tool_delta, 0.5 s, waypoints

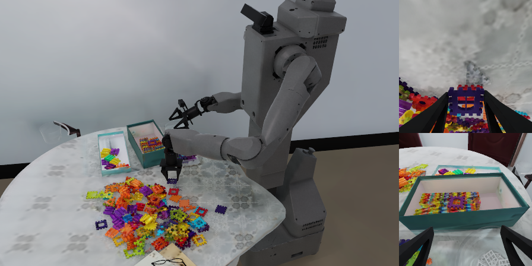R -140 1168 1801, -88 37 -31, -33 0 94, 89. L -129 1255 1450, 3 99 -15, 100 -5 -8, 47. Camera 1309, 0 56 83, 100 0 0

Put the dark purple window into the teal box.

L614435394503519486490
